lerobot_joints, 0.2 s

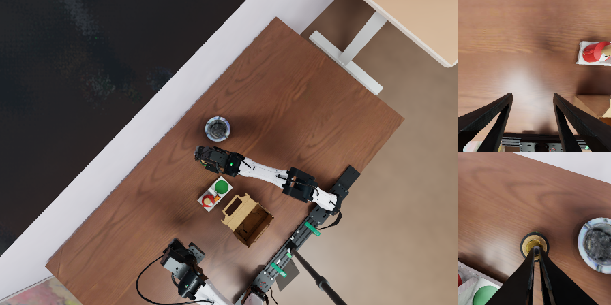R joints 22 133 104 -29 -1 0, 535 -44 73, 50 20 -84, 37 -93 0, 9. L joints 5 89 78 -65 1 6, 328 283 183, 24 0 -97, -1 -100 -1, 60. Camera 358 -5 1345, 10 -9 -99, -75 -66 -1
{"right_j1.pos": 21.9, "right_j2.pos": 132.5, "right_j3.pos": 104.5, "right_j4.pos": -29.3, "right_j5.pos": -1.0, "right_j6.pos": -0.1, "right_grip.pos": 10, "left_j1.pos": 5.3, "left_j2.pos": 89.3, "left_j3.pos": 78.3, "left_j4.pos": -64.6, "left_j5.pos": 1.5, "left_j6.pos": 6.5, "left_grip.pos": 63}

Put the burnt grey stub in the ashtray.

{"right_j1.pos": 21.8, "right_j2.pos": 129.7, "right_j3.pos": 104.5, "right_j4.pos": -30.5, "right_j5.pos": -1.0, "right_j6.pos": -0.1, "right_grip.pos": 2, "left_j1.pos": 5.3, "left_j2.pos": 89.3, "left_j3.pos": 78.3, "left_j4.pos": -64.6, "left_j5.pos": 1.5, "left_j6.pos": 6.5, "left_grip.pos": 63}
